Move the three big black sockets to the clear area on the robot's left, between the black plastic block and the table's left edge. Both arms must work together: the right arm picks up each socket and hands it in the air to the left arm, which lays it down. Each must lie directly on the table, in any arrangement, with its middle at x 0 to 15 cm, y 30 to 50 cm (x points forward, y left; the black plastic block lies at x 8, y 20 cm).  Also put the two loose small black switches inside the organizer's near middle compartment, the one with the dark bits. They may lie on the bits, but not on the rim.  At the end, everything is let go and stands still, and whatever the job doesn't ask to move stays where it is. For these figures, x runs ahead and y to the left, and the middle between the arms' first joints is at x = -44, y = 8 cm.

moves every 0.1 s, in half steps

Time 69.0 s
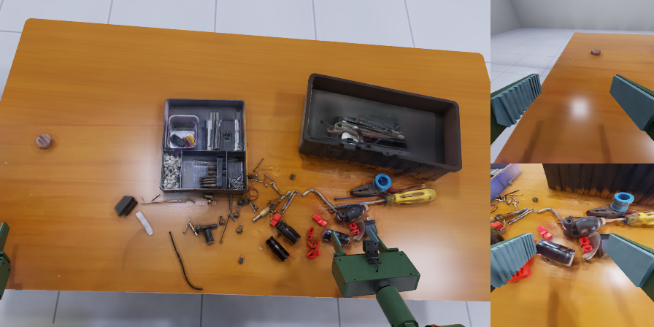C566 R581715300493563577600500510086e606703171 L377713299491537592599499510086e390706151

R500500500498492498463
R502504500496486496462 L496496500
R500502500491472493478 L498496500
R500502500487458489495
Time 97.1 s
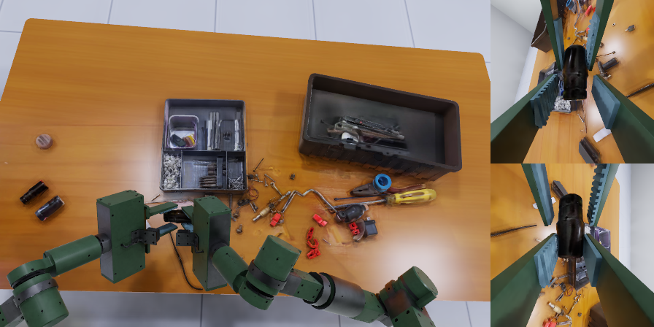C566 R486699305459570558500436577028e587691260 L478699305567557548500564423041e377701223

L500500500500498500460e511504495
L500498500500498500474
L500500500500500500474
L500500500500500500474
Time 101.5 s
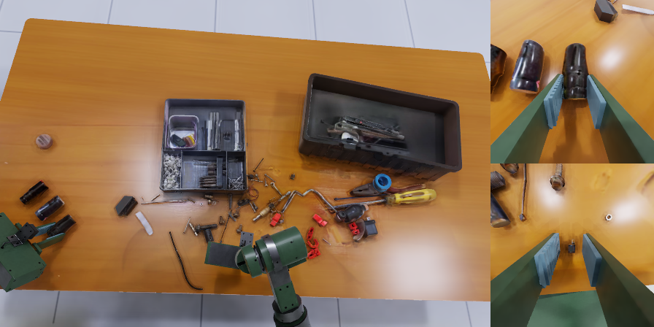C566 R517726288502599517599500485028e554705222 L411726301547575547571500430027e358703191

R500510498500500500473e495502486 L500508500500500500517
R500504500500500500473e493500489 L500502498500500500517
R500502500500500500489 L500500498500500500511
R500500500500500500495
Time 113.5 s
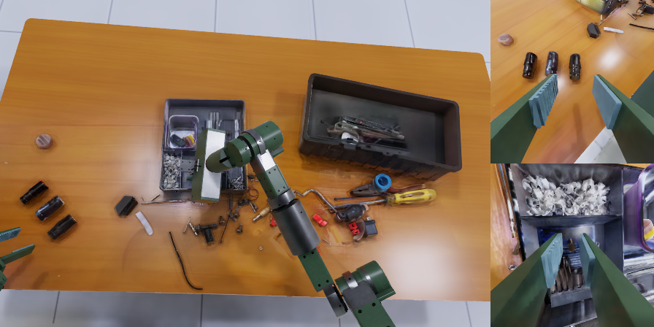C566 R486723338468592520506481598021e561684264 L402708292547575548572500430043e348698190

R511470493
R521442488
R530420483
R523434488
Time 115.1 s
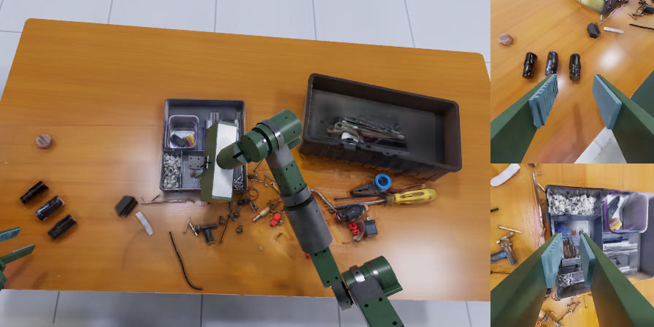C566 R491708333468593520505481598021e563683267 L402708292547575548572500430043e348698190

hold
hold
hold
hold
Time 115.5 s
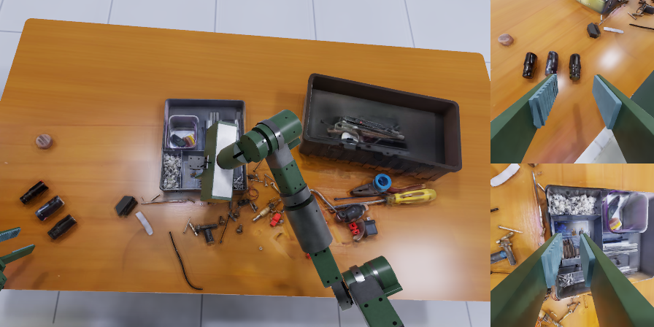C566 R491708333468593520505481598021e563683267 L402708292547575548572500430043e348698190

done
